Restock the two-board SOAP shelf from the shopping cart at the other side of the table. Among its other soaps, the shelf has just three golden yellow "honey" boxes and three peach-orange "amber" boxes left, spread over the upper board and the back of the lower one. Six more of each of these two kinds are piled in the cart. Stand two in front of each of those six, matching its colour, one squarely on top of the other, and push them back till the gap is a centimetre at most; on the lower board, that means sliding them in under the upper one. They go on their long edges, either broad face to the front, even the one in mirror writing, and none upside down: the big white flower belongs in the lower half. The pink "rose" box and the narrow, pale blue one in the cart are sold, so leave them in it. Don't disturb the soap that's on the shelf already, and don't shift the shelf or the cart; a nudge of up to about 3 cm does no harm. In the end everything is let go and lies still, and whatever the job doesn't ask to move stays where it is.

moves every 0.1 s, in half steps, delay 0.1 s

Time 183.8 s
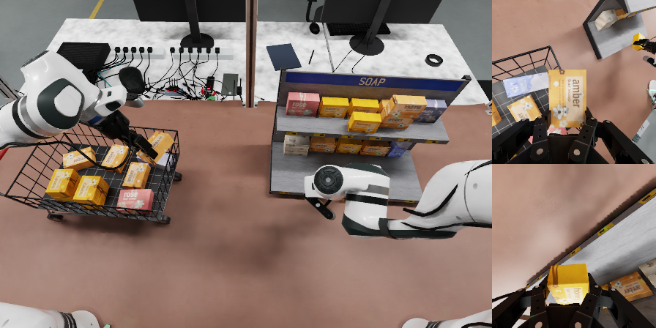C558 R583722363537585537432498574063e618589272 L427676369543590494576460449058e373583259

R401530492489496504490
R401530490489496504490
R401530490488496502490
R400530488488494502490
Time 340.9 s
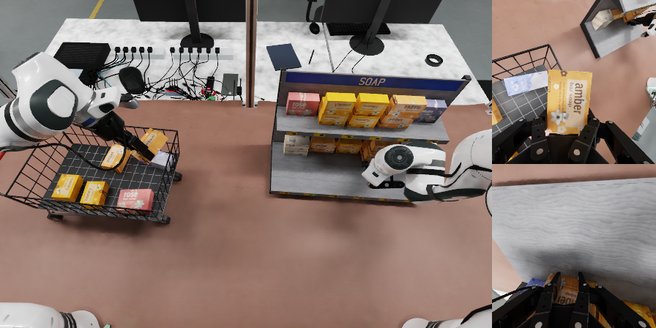C558 R632738400526585546404525508034e628600296 L425674367545589495575460447063e375583255

R501500506
R499500506
R501500506
R499496494502500500533 L512500498500498498490
R499492482502500500533 L524500496498496498490
R493486463502502502532 L543502490497492496490
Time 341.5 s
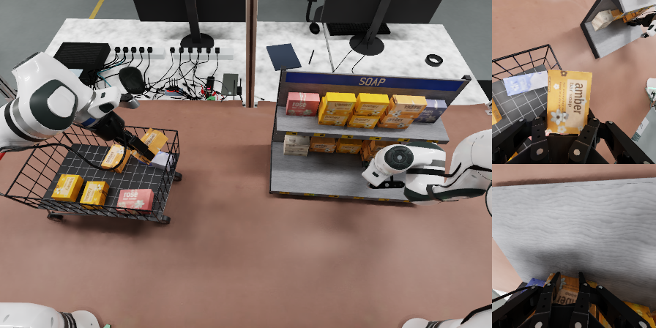C558 R632738400526585545404525509042e628600296 L426674367545589495575459448063e375583255

R479480443501502504518 L561502487495490495490
R460476436502510512505 L572504485495488493490
R448470436504520520500 L576504482495486493490
R436466451505530528500 L576504482495486493490
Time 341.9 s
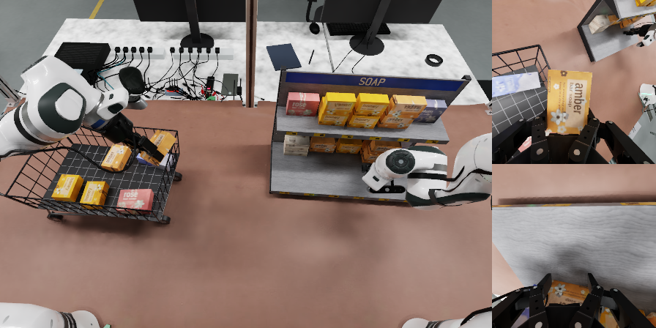C558 R630738393525587544403522511068e628598293 L434674365549587495576455453063e375583255

R428466462506536531500 L574504483495486493490
R426462475506540533500 L574504483495486493490
R427460481506542535500 L574504484495486493490
R428458483504542534500 L574504484493486493490
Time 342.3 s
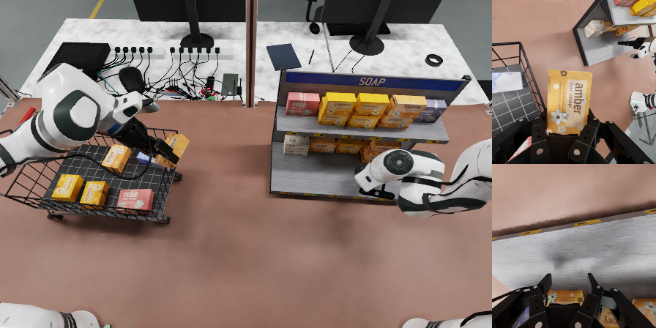C558 R620737387518590540404507528068e627595289 L446674362553585495577450461063e376583255

R430454482502544534500 L574504484493486493490
R432448482502544532500 L575504486493486493490
R438444483499542531500 L577506486493486493490
R444440482497542527500 L579508488493486493490
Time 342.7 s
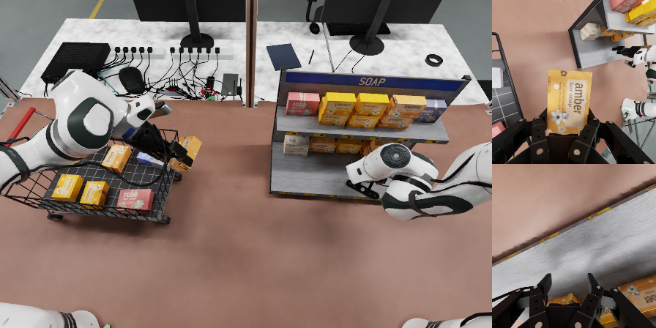C558 R608734384510593536414490549068e626593285 L456674359557582496578445469063e377583254

R448436483494542525500 L581508489492488491490
R448432483492542524500 L581510489492488491490
R448430483492542524500 L582510491490488492490
R448430485492542524500 L582512491490488492490
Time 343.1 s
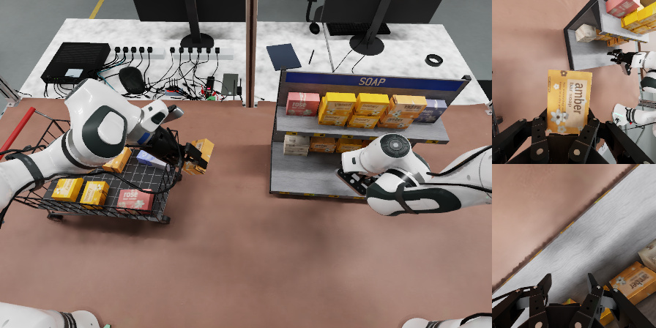C558 R598728382503595530430481568068e626591280 L467673356560580498577441477063e378583254

R449430487492542526500 L584510491490488492490
R447430489491542526500 L586508493490488492490
R444428492491544526500 L588506494490490490490
R442428494490544524500 L590504494490490490490
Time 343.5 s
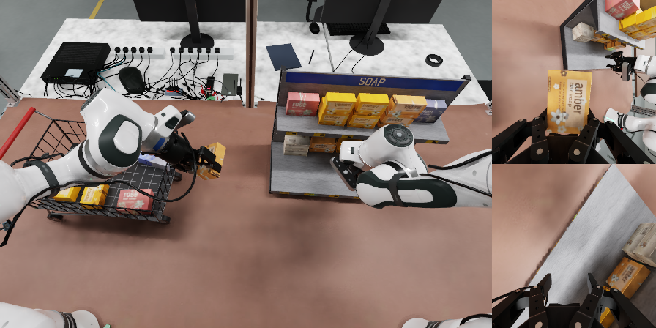C558 R590722378494597524450476583068e626589275 L477675353564577499576437486063e380584256

R438426497490544524500 L593502495490490490490
R436428495491546526500 L595500497490490490490
R434428496489546526500 L597500497490490488490
R434428494489546526500 L595498499490490488490
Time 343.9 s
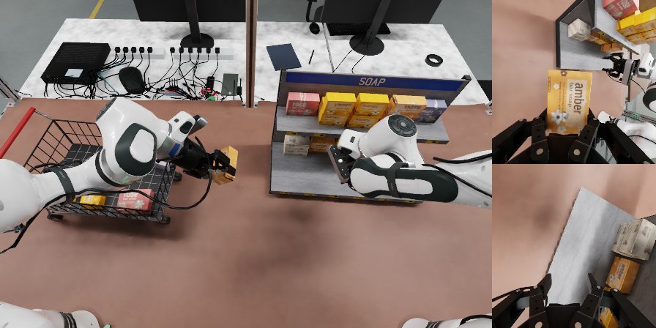C558 R582715376486597520473476593068e625588271 L488675350567574499574433494063e381584258

R431426492489546526500 L593500499490490488490
R430426492489546526500 L586498501490492490490
R429424490487546527500 L578498502492494491490
R429424489485544527500 L564498505495496493490
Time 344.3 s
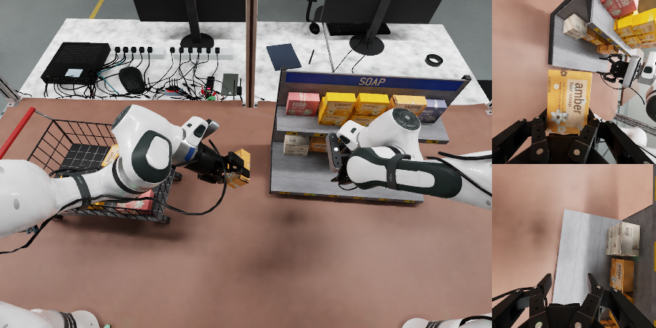C558 R573708374477595518498481598068e625587268 L498675348570572500572430501063e384585262

R429424489484544525500 L554496506495496493490
R429424490482544524500 L542496509497498494490
R427424489480544524500 L534494508
R427424489476544523500 L530494509
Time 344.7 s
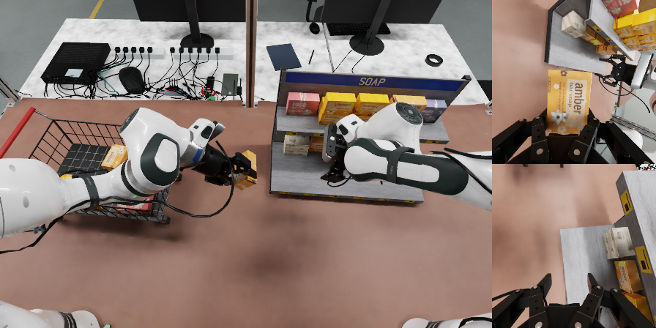C558 R564701372468593516522491597068e625586265 L502676347571571500571429505063e385585264

R427424489474544523500 L528494509
R429424490471542521500 L528496509
R429424490471542519500 L528496507
R429424490469540520500 L528496507
